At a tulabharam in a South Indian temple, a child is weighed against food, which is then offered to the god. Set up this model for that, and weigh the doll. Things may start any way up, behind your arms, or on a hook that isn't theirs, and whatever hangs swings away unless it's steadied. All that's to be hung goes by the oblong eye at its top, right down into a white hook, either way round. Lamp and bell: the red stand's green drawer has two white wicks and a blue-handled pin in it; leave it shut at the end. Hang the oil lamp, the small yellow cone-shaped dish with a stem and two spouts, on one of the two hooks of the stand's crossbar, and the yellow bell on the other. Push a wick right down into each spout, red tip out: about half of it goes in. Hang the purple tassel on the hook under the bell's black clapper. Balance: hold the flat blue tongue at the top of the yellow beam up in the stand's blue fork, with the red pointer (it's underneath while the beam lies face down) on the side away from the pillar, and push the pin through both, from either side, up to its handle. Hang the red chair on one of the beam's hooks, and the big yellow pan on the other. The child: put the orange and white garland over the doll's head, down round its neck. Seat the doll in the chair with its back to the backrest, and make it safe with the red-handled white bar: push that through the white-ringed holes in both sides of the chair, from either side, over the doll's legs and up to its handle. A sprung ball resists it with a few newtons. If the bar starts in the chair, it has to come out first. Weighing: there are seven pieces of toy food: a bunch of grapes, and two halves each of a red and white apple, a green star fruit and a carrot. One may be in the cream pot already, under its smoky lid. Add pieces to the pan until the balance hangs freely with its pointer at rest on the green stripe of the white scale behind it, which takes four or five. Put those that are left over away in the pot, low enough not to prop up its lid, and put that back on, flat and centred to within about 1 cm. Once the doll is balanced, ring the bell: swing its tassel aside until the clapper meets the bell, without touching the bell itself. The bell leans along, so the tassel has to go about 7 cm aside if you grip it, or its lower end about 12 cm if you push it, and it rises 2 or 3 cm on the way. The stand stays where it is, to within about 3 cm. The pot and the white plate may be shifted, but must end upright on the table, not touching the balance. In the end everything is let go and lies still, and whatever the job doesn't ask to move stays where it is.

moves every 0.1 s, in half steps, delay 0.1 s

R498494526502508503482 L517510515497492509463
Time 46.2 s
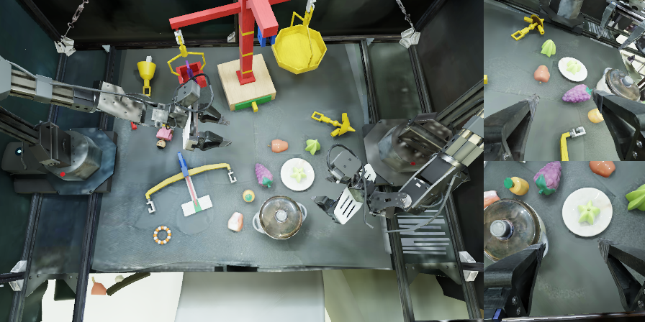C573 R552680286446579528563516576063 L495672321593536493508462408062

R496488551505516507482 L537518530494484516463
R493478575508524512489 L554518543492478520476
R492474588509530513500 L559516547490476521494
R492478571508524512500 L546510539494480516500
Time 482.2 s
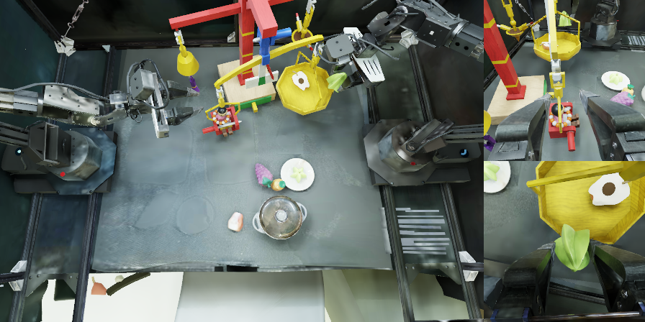C573 R565665353468594487469502595036 L478654335594524525525501403032

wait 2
R493500497495500513490
R488500496490500528490
R485502496485504539490
R486504490482504541490
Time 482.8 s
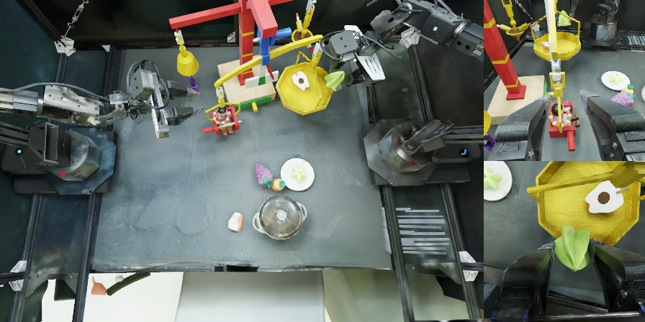C573 R563664354455588484467501594036 L478654335594524525525501403032

R482506488480504542490
R481506486479504543490
R473510482480504538490
R466512479481504532490
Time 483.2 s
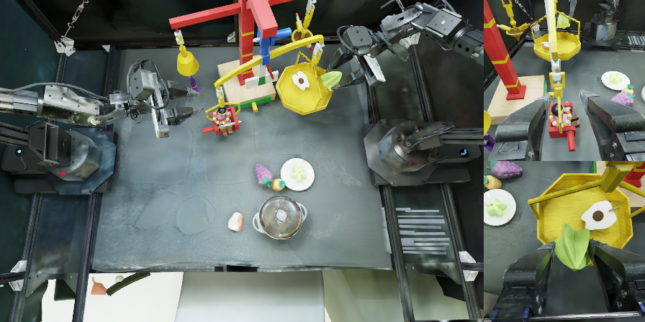C573 R559664353434572478468500595036 L478654335594524525525501403032

R475514481485502520490
R483522482490500510490
R492530484491500501490
R493532486493500500490
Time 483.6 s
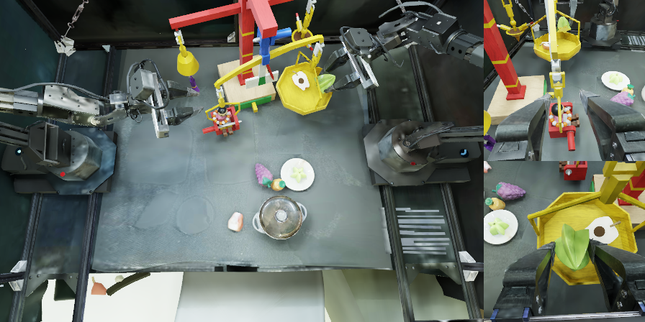C573 R555666352427564476468500595036 L478654335594524525525501403032

R495532482493500497490
R495524482493498497490
R498522482494498499490
R499522484494498499490
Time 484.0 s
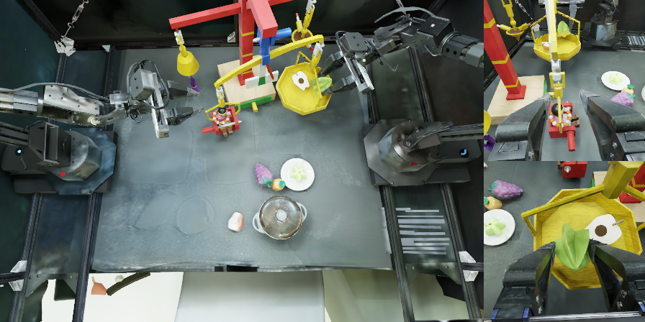C573 R554668352427564475468501595036 L478654335594524525525501403032

R499524484494498499490
R499524481493498497490
R500520483494500499490
R500516483494498499490
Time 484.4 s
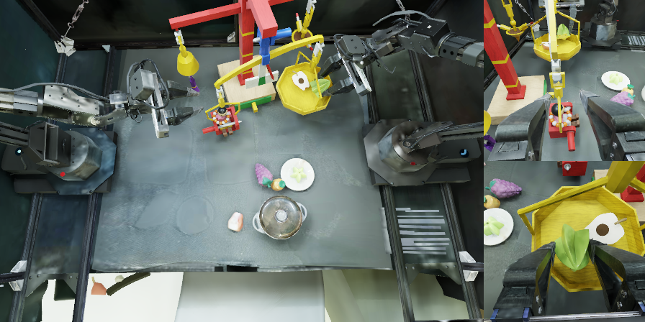C573 R554671352427564476469500595036 L478654335594524525525501403032

R500514483493498497490
R501512484493498497490
R503512483494498499490
R503510483494498499490
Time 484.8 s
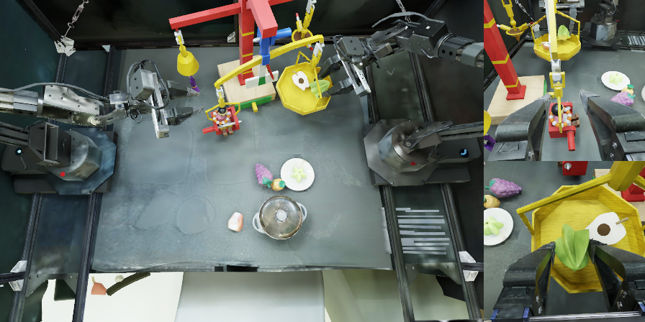C573 R554671352427564475469501595036 L478654335594524525525501403032

R503508486
R500504490
R501504494
hold
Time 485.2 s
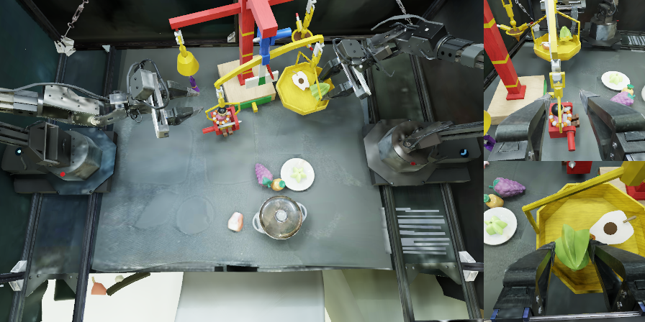C573 R554672350428564474468503595036 L478654335594524525525501403032

hold
hold
R500500500500500500514
R498498501500500500510
R500500500500500500508
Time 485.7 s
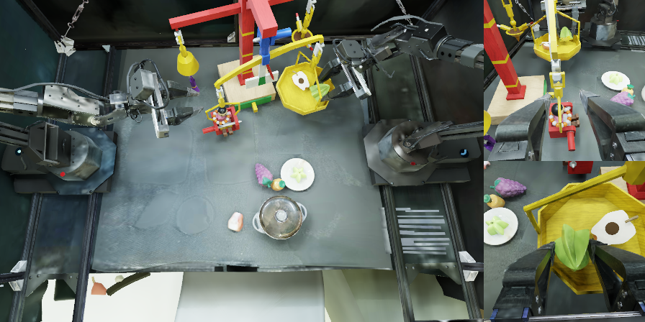C573 R554672350428564473468503595045 L478654335594524525525501403032

hold
hold
hold
hold
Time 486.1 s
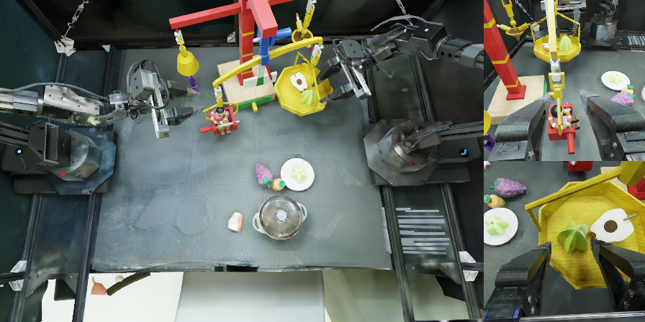C573 R554672350428564473468503595045 L478654335594524525525501403032

hold
hold
hold
hold
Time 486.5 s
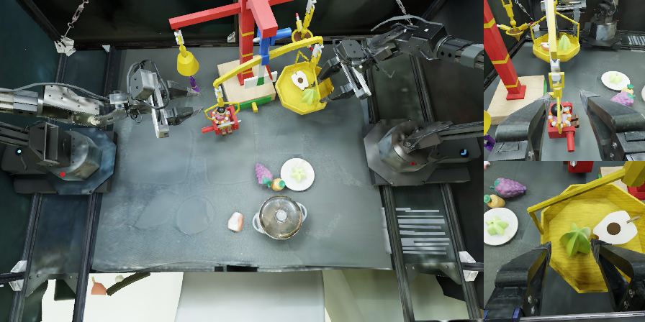C573 R554672350428564473468503595045 L478654335594524525525501403032

hold
hold
hold
hold
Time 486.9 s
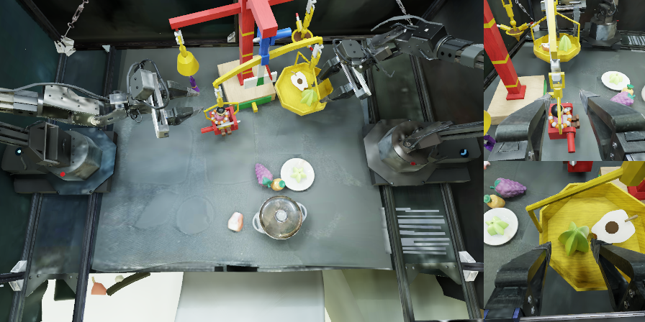C573 R554672350428564473468503595045 L478654335594524525525501403032

hold
hold
hold
hold
hold
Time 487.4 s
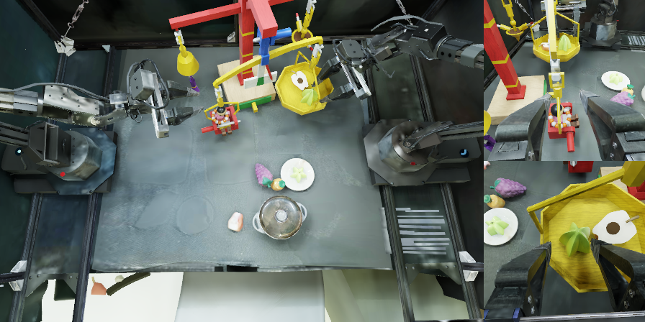C573 R554672350428564473468503595045 L478654335594524525525501403032

hold
hold
hold
hold
hold
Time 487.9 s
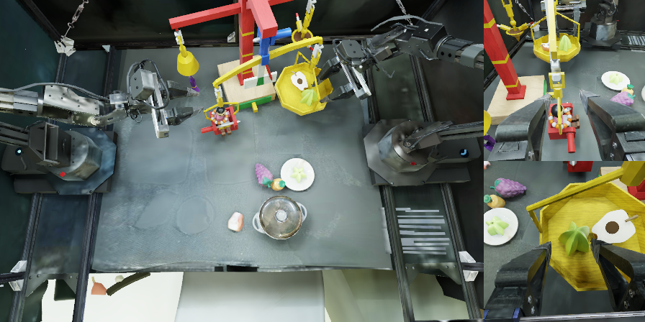C573 R554672350428564473468503595045 L478654335594524525525501403032

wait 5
R502484503
R503470505
R521454513
R537446523
R546446500506506501500
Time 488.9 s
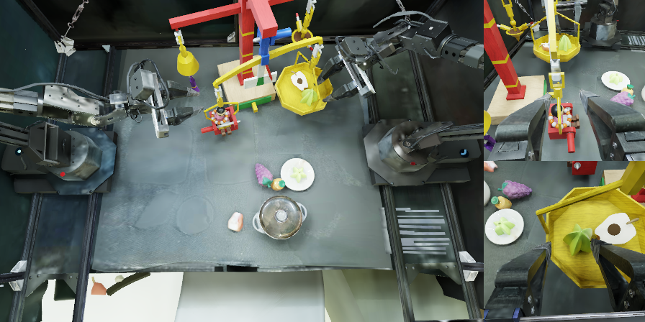C573 R557667349428564471466505594045 L478654335594524525525501403032

R544448472508508502500
R529464468507506500500
R518484452502506496500
R509494436498508494500
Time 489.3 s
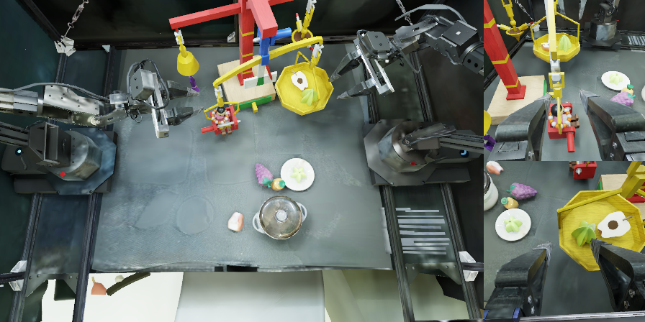C573 R562660344427564476470502596045 L478654335594524525525501403032

R504496425501506494500
R501520427499502484513
R499540435496500473513
R498544448496498473508
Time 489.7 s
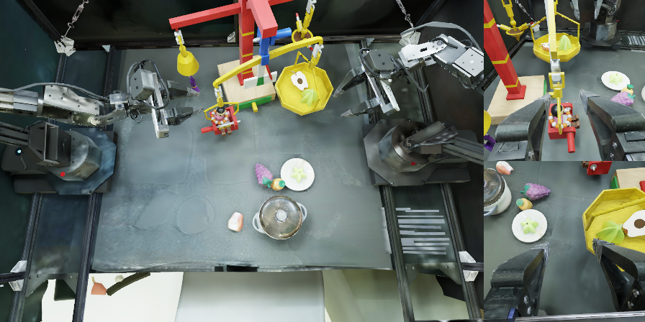C573 R563662331433570477473506596057 L478654335594524525525501403032

R493550454504496471500
R486556459507496468500
R487544467509494477500
R479542466511488485500
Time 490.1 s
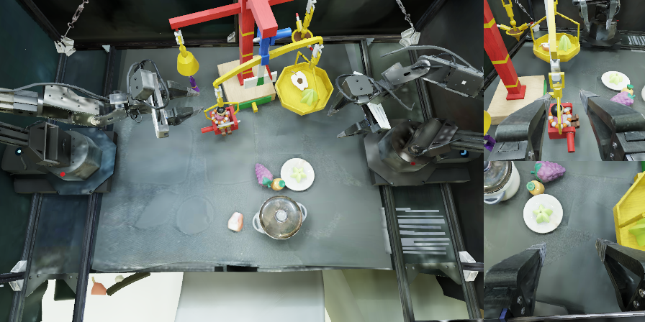C573 R561670322446581475471509595058 L478654335594524525525501403032

R469544465514488488500
R466544458514486488500
R467544455513482494500
R467546455511480498500
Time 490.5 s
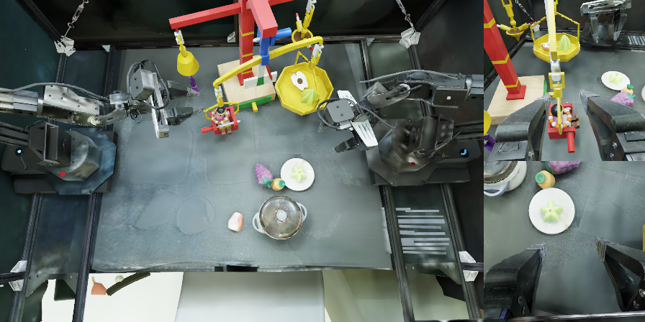C573 R556677314454585477463506593058 L478654335594524525525501403032

R469542461507482500500
R476542468506484501500
R482540481503486501500
R484536487503488501500
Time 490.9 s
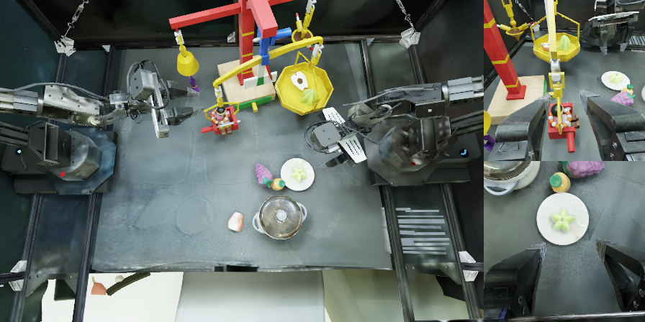C573 R552685308457586474452503588058 L478654335594524525525501403032

R486530490503492501500
R491518494
R494516499
R495516503501498502500
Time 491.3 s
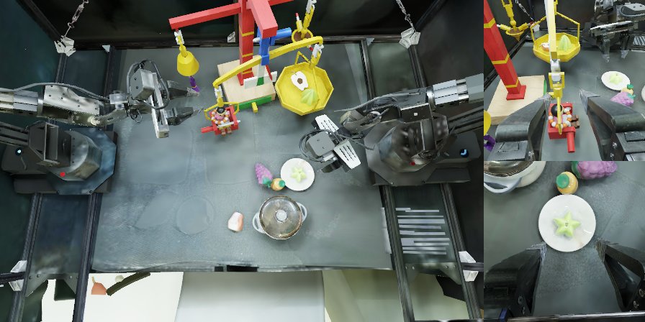C573 R551689306459587472449503586058 L478654335594524525525501403032

R494516502
R493514505501498502500
R495512506
R496512508
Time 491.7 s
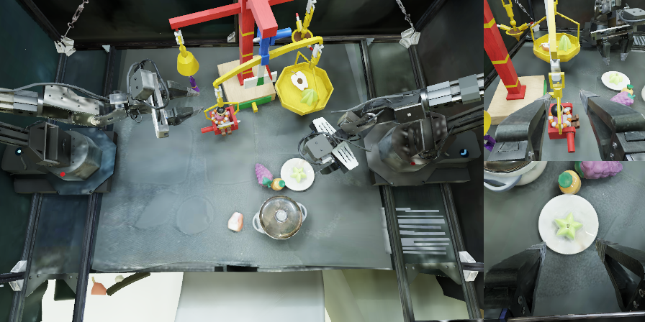C573 R551691305459587471446503584058 L478654335594524525525501403032

R496512508501500502500
R496510508
R497506509
R497502509
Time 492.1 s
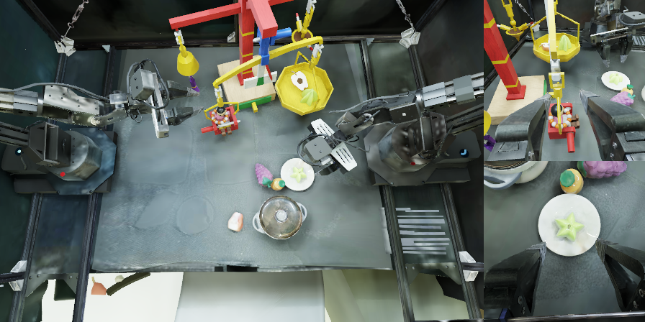C573 R550693305460587470445503584058 L478654335594524525525501403032

R497500509
R497502509
R497502509
R498500508
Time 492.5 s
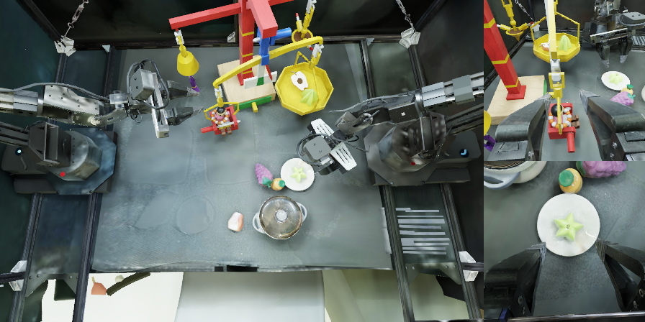C573 R550693306459587471446503584058 L478654335594524525525501403032

R502502503
hold
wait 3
R494510495
R489522491
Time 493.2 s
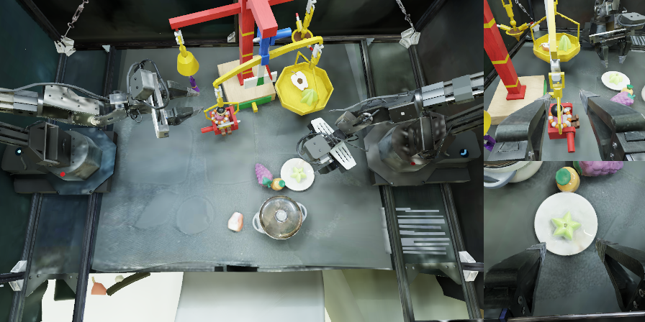C573 R550694307459587472447502585058 L478654335594524525525501403032

R484534487
R484536484
R488530486
R488524489
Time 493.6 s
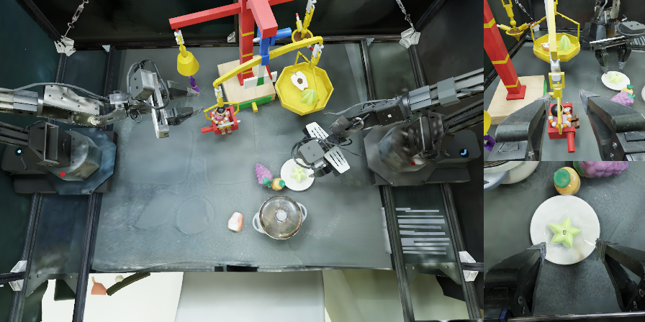C573 R547699305459587472446502584058 L478654335594524525525501403032

R489520488
R488516489
R488512489
R489506491
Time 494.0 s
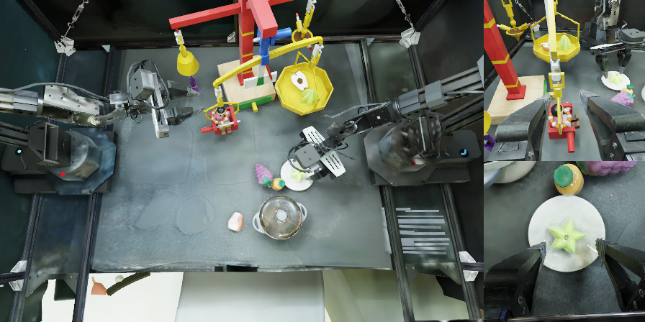C573 R547703304459587472447502585058 L478654335594524525525501403032

R489504491
R486504490
R484506491
R483504490
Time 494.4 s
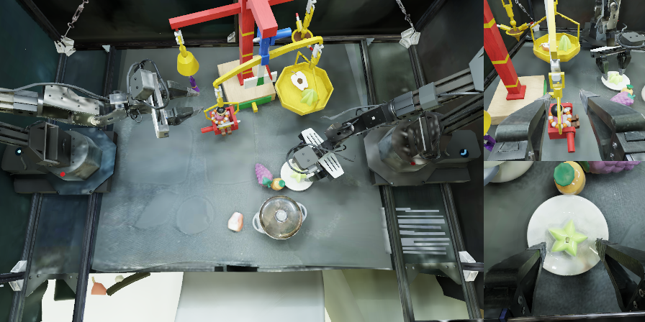C573 R546705304460587472447503585058 L478654335594524525525501403032

R487502492
R487496492
R491496494
R491494494
